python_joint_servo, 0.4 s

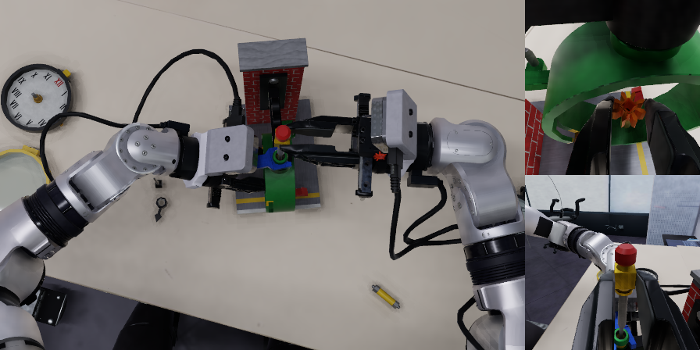R joints -69 -53 49 21 76 1 74, 305 -29 250, -12 99 2, 99 12 -1, 15. L joints -53 43 -45 4 -38 23 -45, 303 -16 89, 10 -87 -47, -99 -12 0, 22. Camera 142 -30 848, 20 4 -98, 18 -98 0
right.servo_j([-1.202, -0.930, 0.852, 0.373, 1.321, 0.012, 1.284])
right.gripper.move(0.015)
left.servo_j([-0.933, 0.757, -0.782, 0.071, -0.655, 0.396, -0.791])
left.gripper.move(0.022)

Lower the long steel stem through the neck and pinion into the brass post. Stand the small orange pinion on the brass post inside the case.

right.servo_j([-1.162, -0.901, 0.865, 0.400, 1.291, -0.051, 1.295])
right.gripper.move(0.000)
left.gripper.move(0.000)
